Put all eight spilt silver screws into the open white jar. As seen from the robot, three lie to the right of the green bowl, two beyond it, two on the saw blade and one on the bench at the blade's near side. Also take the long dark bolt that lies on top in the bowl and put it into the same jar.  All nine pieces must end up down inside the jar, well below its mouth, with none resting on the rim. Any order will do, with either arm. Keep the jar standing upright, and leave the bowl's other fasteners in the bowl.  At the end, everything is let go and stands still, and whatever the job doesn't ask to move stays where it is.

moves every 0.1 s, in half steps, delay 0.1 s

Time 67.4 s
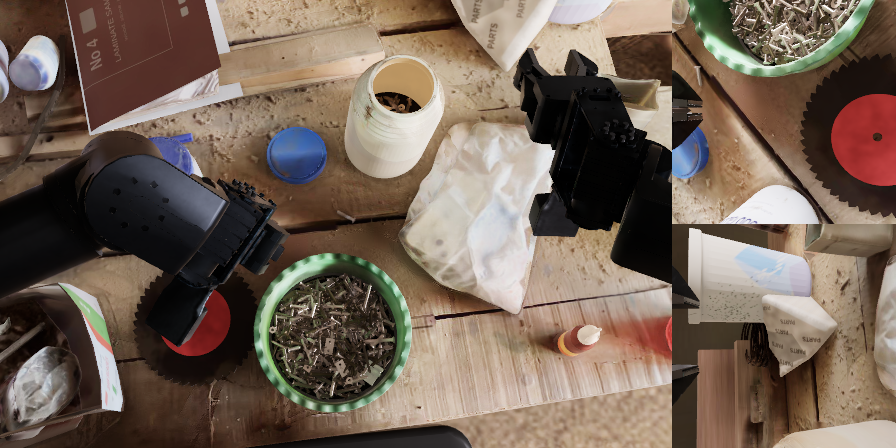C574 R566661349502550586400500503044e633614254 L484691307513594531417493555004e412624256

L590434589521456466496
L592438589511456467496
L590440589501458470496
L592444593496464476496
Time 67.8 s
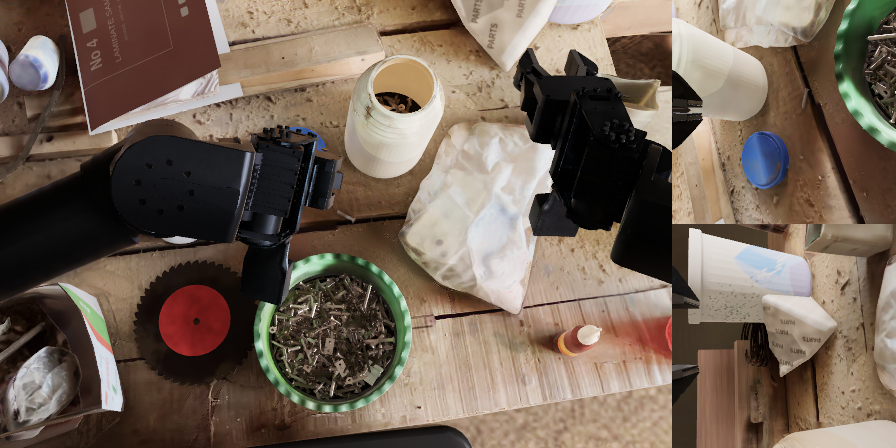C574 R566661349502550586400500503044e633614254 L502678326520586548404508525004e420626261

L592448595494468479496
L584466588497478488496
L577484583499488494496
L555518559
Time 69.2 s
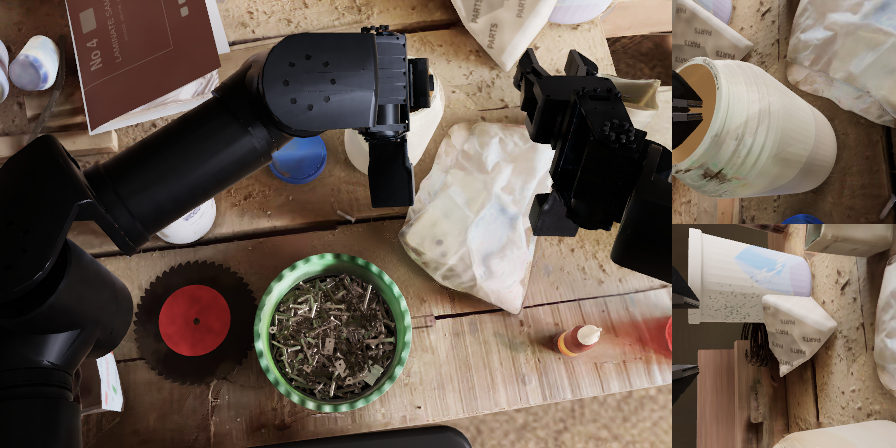C574 R566661349502550586400500503044e633614254 L526679350520585548402521504004e450626272

hold
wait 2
L500498500500500500514
L500500500500500500513
L498484496500500500510
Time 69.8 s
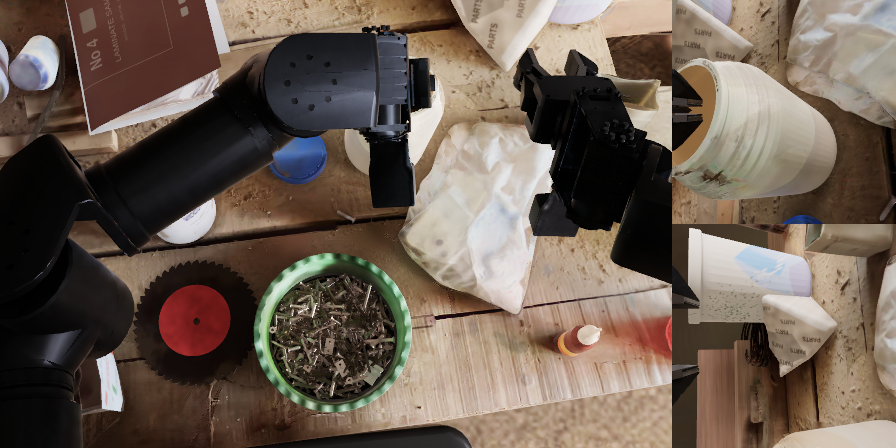C574 R566661349502550586400500503044e633614254 L526679350521585548402521504010e450626272

L497470492
L482452474496492496510
L470444455490486495510
L454474428479472492507
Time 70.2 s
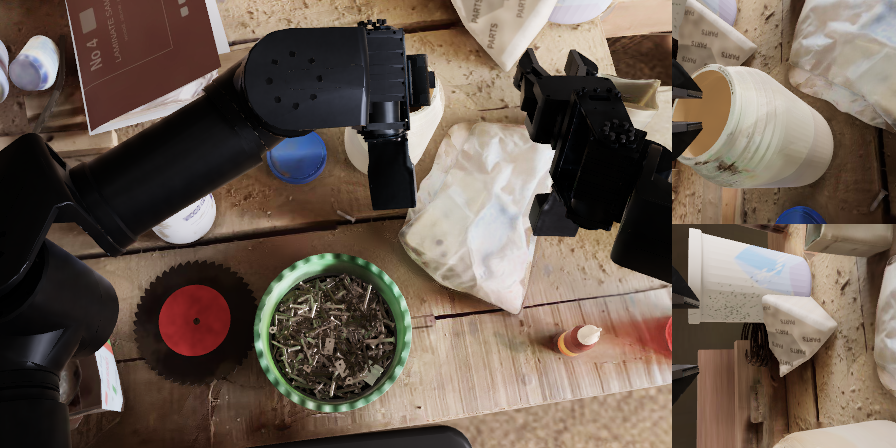C574 R566661349502550586400500503044e633614254 L523673347519586547402522500021e446626271

L444508408469460489500
L446556411461450488500
L455578424459444490500
L469602439458442494500e496554480
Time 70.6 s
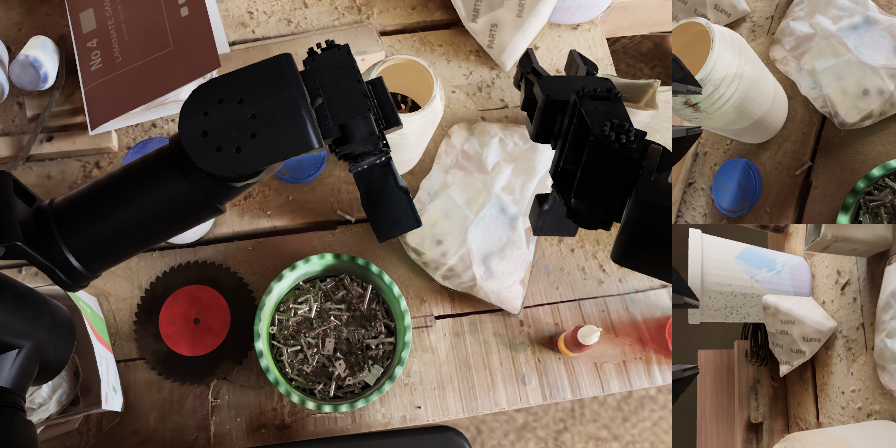C574 R566661349502550586400500503044e633614254 L512676331512594532410524464025e436634266

L478612454460440498500e515546487
L483626464463440505500
L489636469465440507500
L494632477473458506500
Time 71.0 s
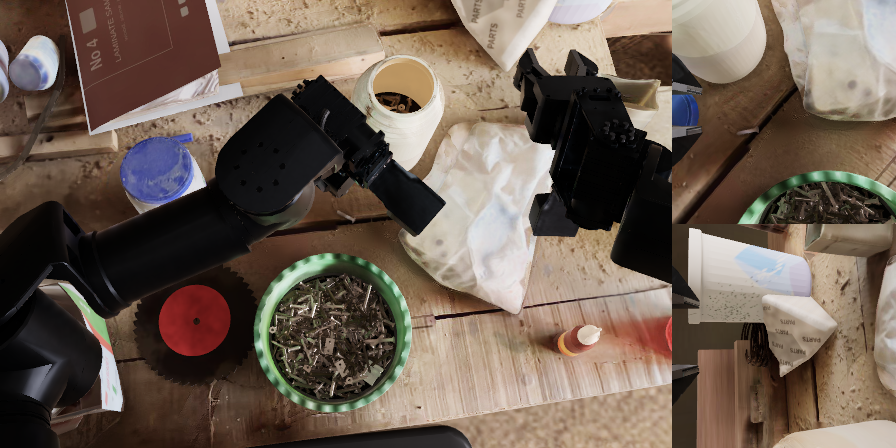C574 R566661349502550586400500503044e633614254 L507698324503599510436510424025e439643263

L497622484482474504500
L497586490490486503500e526516496
L499556490496496502500e512504499
L496522500
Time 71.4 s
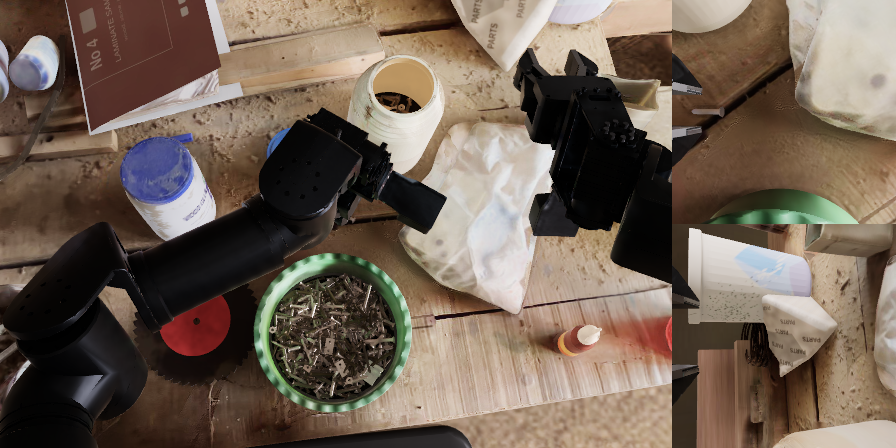C574 R566661349502550586400500503044e633614254 L507718321500600500450500413025e447650262

L498506498
hold
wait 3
L498514502
L494528503
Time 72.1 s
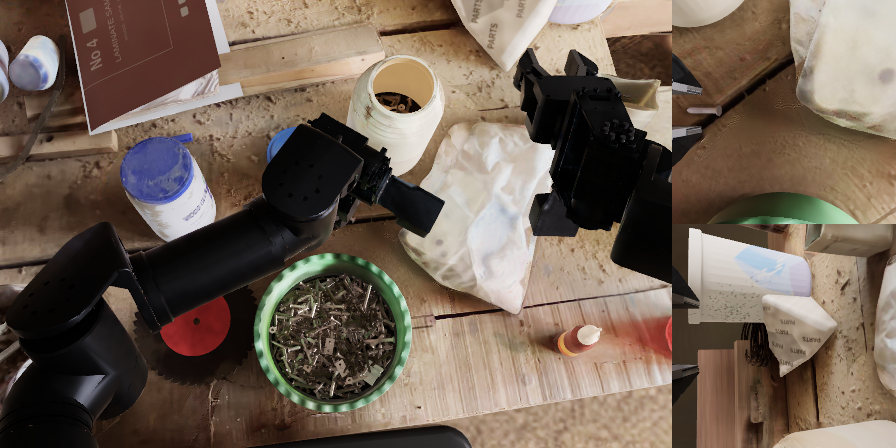C574 R566661349502550586400500503044e633614254 L507720322499600500450500413025e447650262

L494532501
L496530498
L498522498
L500516496
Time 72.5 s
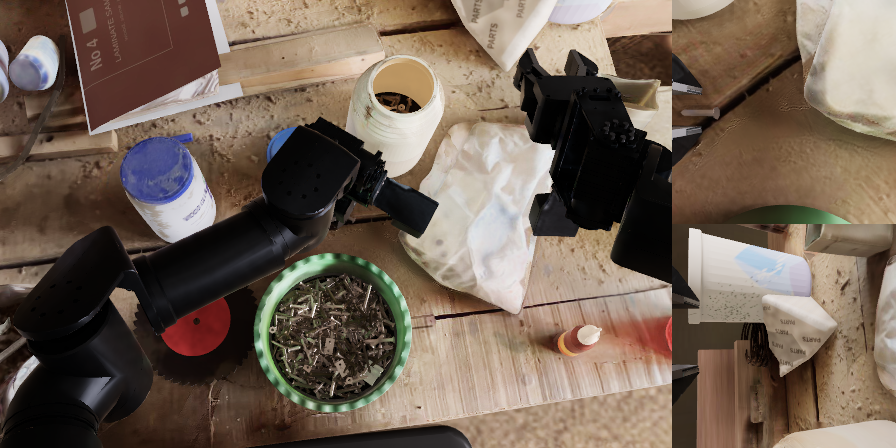C574 R566661349502550586400500503044e633614254 L506725323499600501450500413025e449651261

L500510496498500500475
L502506496498502500475
L500504498498500500485
hold
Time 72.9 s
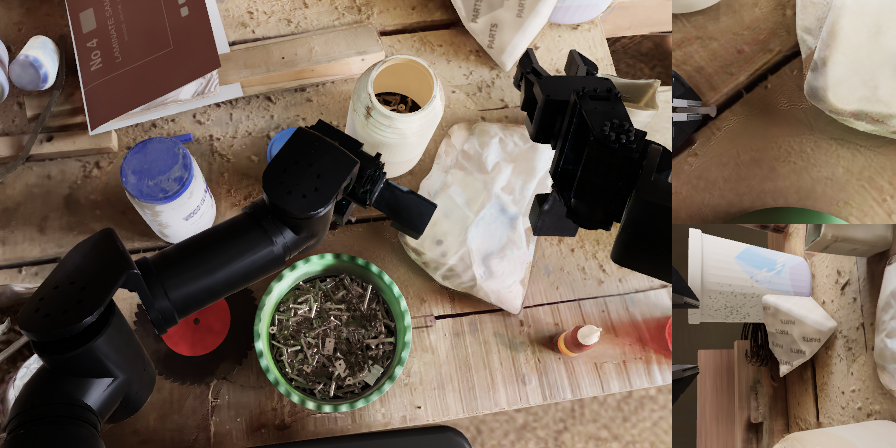C574 R566661349502550586400500503044e633614254 L506726322499600500450500414004e449652261

hold
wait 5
L500486498
L500470498
L504424504506510497496
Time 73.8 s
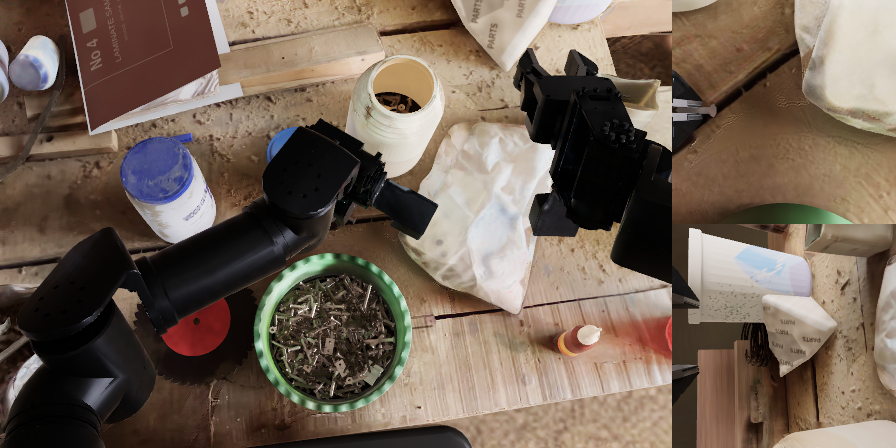C574 R566661349502550586400500503044e633614254 L506725322499600499450499413004e448651262

L503388510512516495496
L508360523527534492496
L513352529537550491496
L520352544545558494496
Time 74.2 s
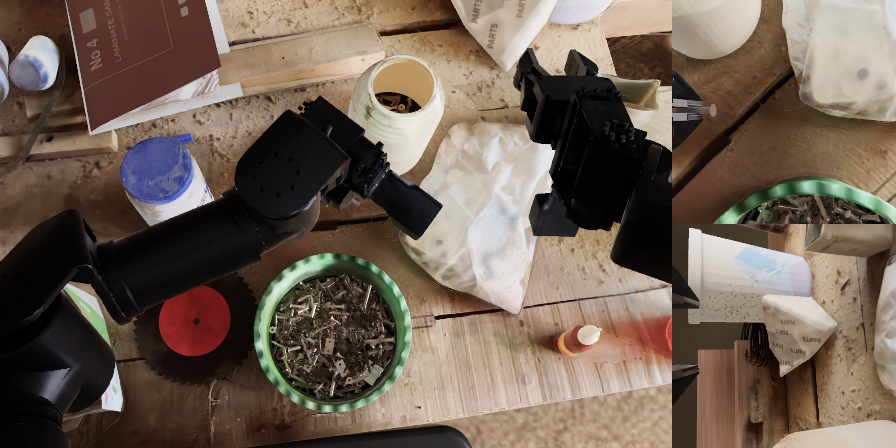C574 R566661349502550586400500503044e633614254 L507703323504599511435511425004e440644263

L527356555549560496496
L540370570548554500496
L546384585548548504496
L556430590536536505496
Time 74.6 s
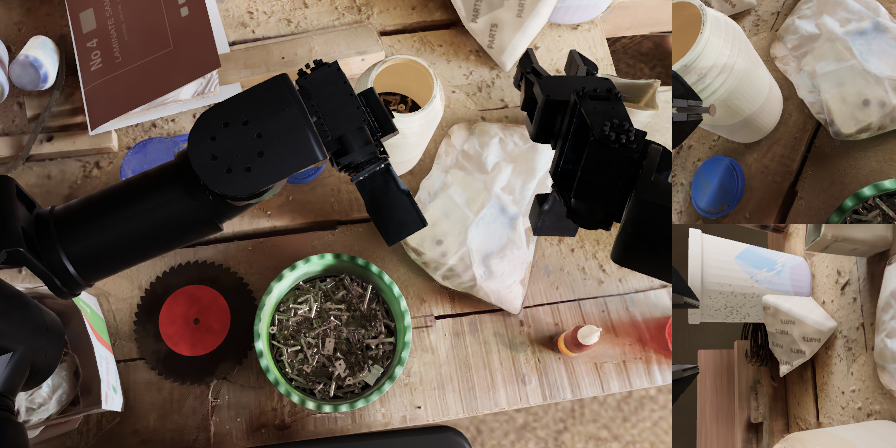C574 R566661349502550586400500503044e633614254 L515677335516591538412531465004e435632267

L556472592524522504496
L542520568512510503496
L526546547
L512550521
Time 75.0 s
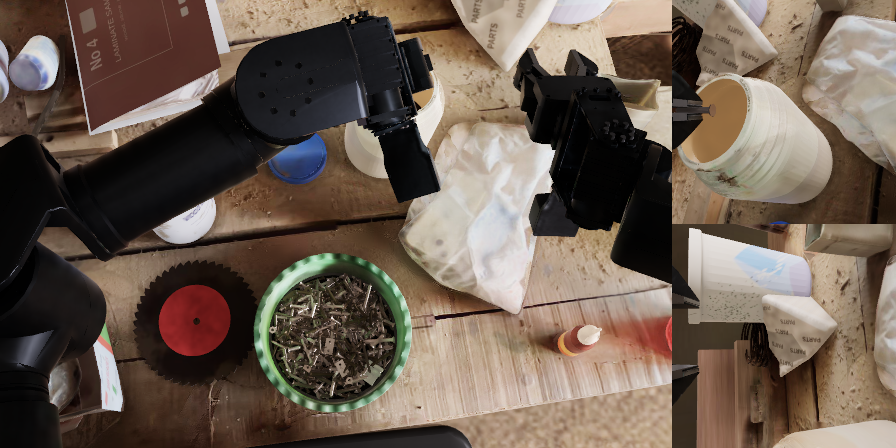C574 R566661349502550586400500503044e633614254 L525673351521584549407533483004e445625271

L504540504
L500522500
L500510500
hold
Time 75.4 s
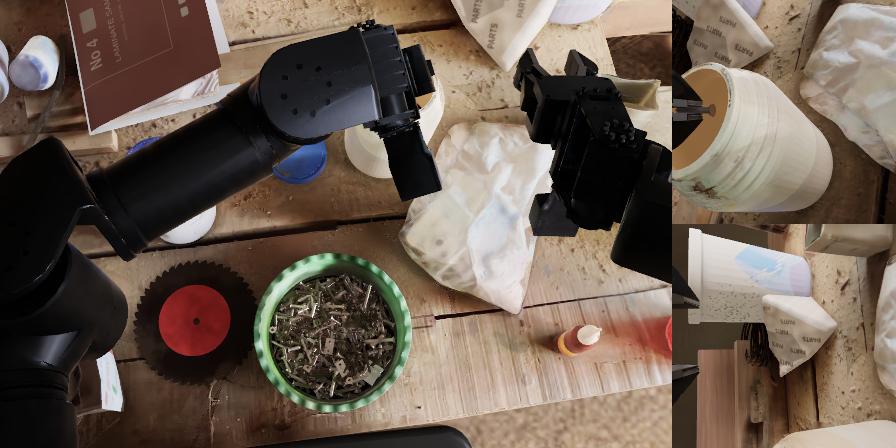C574 R566661349502550586400500503044e633614254 L526679352521585549407533483004e449627271

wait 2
L500504500500500500514
L500504500500500500513
L498488496500500500510
L497474494
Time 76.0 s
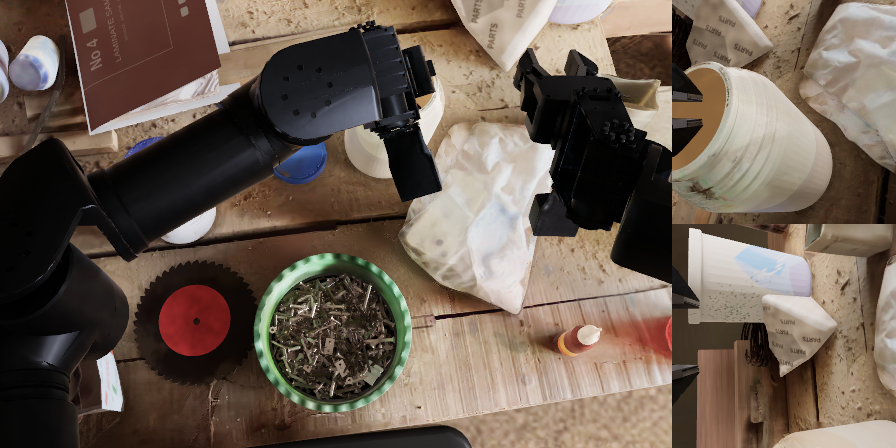C574 R566661349502550586400500503044e633614254 L526680352521585549407532483014e449626271

L488444483
L478422474
L466418459502500500529
L455424446502500500529
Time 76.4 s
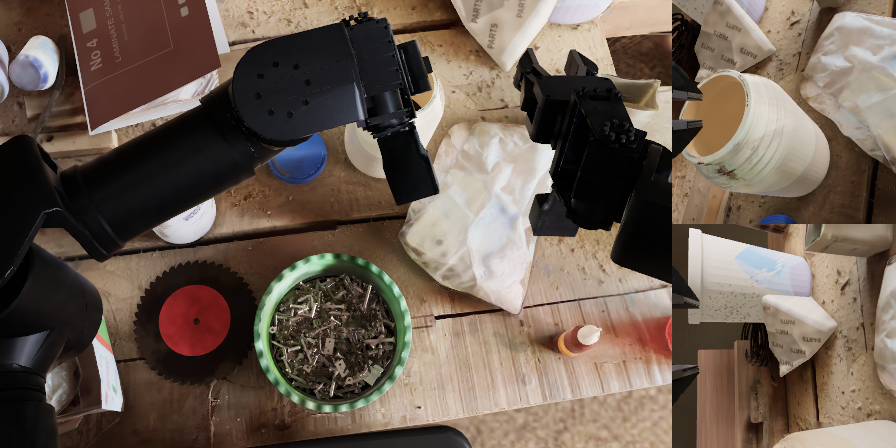C574 R566661349502550586400500503044e633614254 L523670347520585548407532483020e442624270

L447444439500500498520
L444460437500500498505
L456480452
L473492467
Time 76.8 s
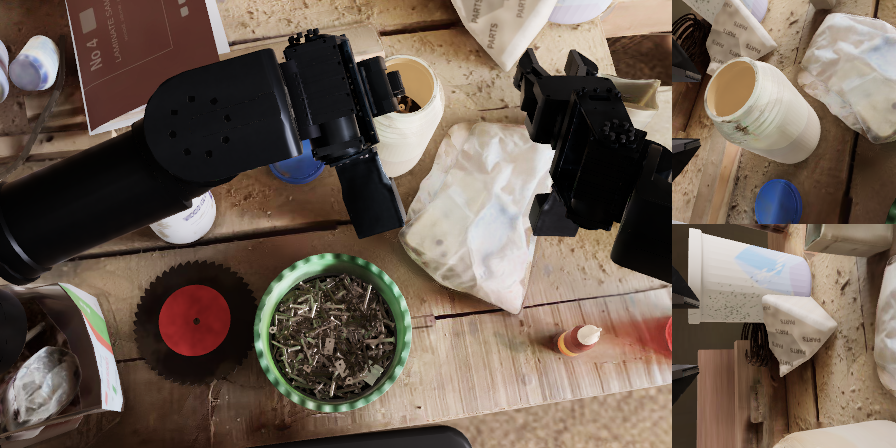C574 R566661349502550586400500503044e633614254 L512660336520585549407532482043e429623266

L488496483
L495498493
hold
hold
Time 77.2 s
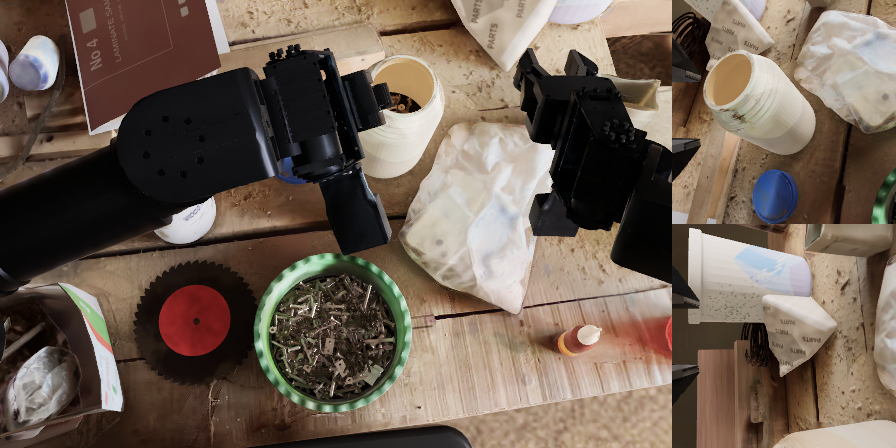C574 R566661349502550586400500503044e633614254 L510659333520585549407532483043e425623264

hold
hold
hold
hold
